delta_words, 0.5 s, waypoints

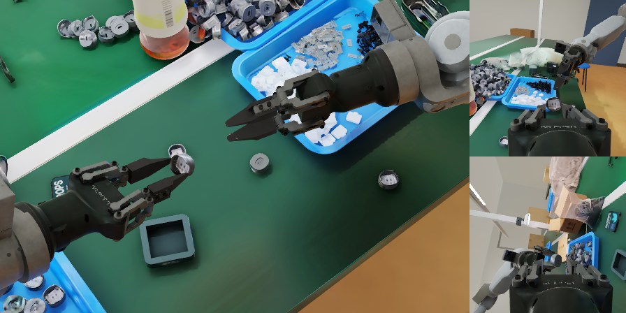R 1 736 497, -94 10 -32, 5 98 19, 41. L -72 748 448, 73 31 60, 66 -11 -75, 28. Camera 954, 0 85 53, 100 0 0

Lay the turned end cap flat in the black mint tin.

R right 26 down 60 away 44 tipaway 23 ccw 4 tipright 24 close 1 L left 12 down 92 away 5 tipnear 22 ccw 7 tipleft 23 close 7
